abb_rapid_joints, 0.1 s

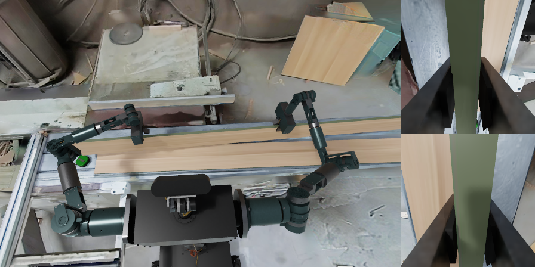R joints -43 36 63 -84 64 111 -80, 498 -531 183, -1 3 -100, 100 4 -1, 15. L joints 1 65 -4 -94 -89 96 18, 463 249 221, -1 4 -100, -100 -4 1, 15. Camera -120 -41 1328, 47 -3 -88, -6 -100 0
T_ROB_R: MoveAbsJ [-43.4,36.5,62.9,-84.5,63.6,110.9,-80.0], vmax, fine, tool0;
T_ROB_R: g_MoveTo 15.0;
T_ROB_L: MoveAbsJ [0.7,65.0,-4.2,-94.4,-89.4,96.1,18.0], vmax, fine, tool0;
T_ROB_L: g_MoveTo 14.9;

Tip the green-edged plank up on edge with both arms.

T_ROB_R: MoveAbsJ [-42.1,37.9,62.6,-82.7,62.4,111.0,-80.4], vmax, fine, tool0;
T_ROB_R: g_MoveTo 0.0;
T_ROB_L: MoveAbsJ [0.4,65.7,-3.9,-91.2,-89.3,95.9,20.9], vmax, fine, tool0;
T_ROB_L: g_MoveTo 0.0;
